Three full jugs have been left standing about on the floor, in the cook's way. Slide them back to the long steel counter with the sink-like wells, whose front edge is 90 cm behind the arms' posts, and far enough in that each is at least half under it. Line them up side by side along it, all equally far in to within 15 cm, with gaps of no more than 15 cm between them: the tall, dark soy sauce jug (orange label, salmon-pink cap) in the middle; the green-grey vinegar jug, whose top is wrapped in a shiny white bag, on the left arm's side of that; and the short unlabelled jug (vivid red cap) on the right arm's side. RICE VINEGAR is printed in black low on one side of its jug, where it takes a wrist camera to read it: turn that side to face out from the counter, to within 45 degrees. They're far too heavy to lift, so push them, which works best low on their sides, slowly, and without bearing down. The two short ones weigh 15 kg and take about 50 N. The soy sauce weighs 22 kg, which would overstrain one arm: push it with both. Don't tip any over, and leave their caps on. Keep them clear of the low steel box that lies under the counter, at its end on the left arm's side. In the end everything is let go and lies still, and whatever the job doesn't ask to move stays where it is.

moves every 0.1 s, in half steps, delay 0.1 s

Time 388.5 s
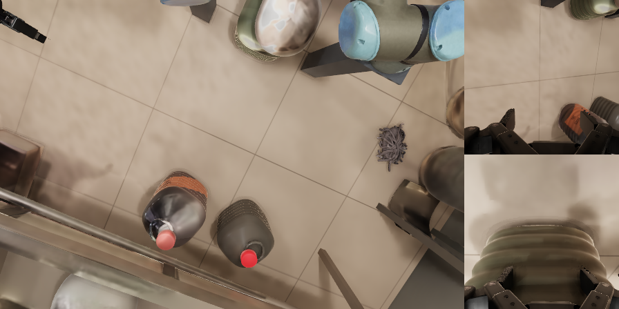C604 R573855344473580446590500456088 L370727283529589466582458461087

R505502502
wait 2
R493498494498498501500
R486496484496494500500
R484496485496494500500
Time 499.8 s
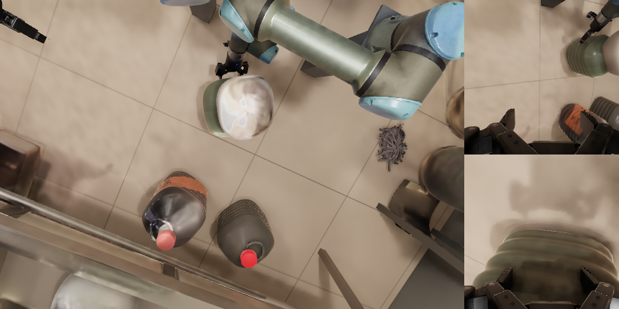C604 R512857257486581443597521506088 L370727283529589466582458461087

R505496482
R506496484
R505496482
R507496481
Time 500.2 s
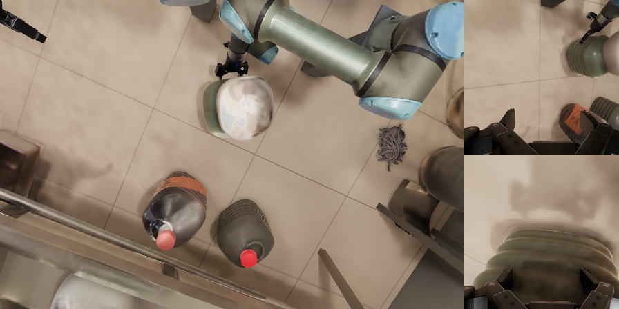C604 R512857256486581443597521506088 L370727283529589466582458461087

R506494480
R507496481
R507496481
R508496483
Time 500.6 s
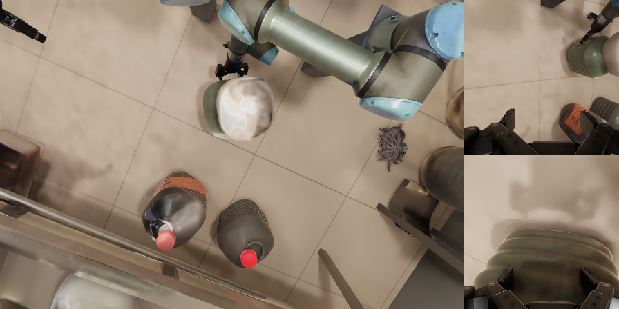C604 R512857255486581443597521506088 L370727283529589466582458461087

R508496483
R508496483
R506498484
R506498484
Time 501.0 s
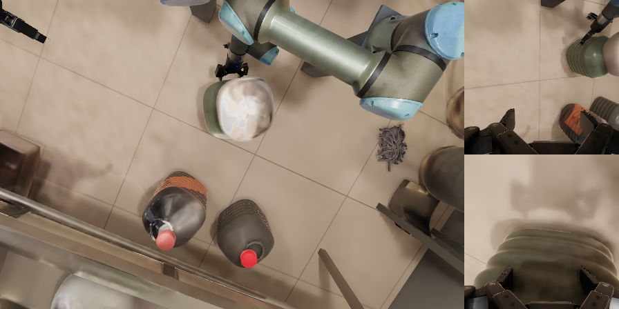C604 R512857255486581443597522506088 L370727283529589466582458461087

R500500500500500500500
R500500500
R501500506
R500500504
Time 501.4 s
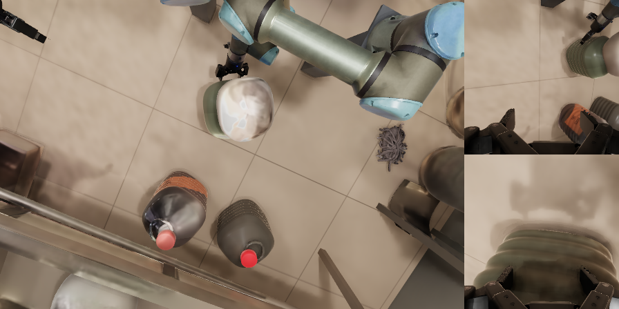C604 R512857255486581443597521506087 L370727283529589466582458461087

hold
hold
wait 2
R500508509502498495500
R501518517506498489500
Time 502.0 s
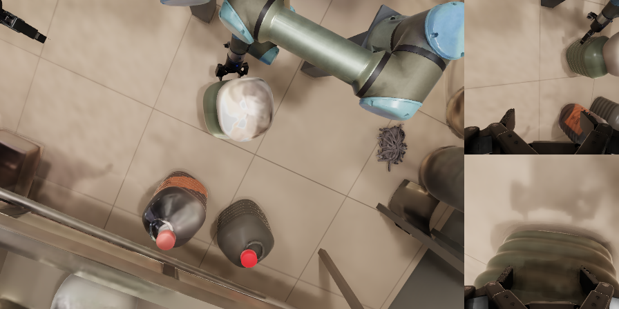C604 R513857256486581443598521506087 L370727283529589466582458461087

R498522525506496484500
R496520526507496486500
R494520527507496486500
R499524522511494480500
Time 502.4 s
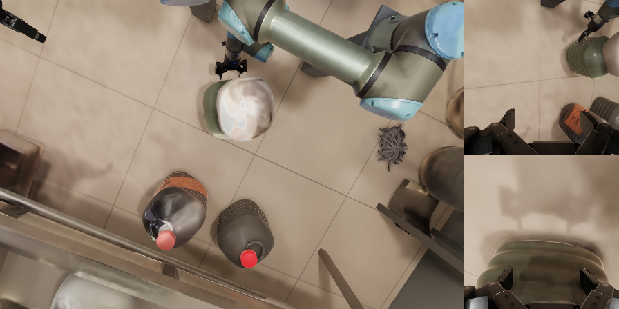C604 R513862260496584446599511509087 L370727283529589466582458461087

R503524521514490474500
R502518514512490477500
R502514514513488476500
R500512515516486473500
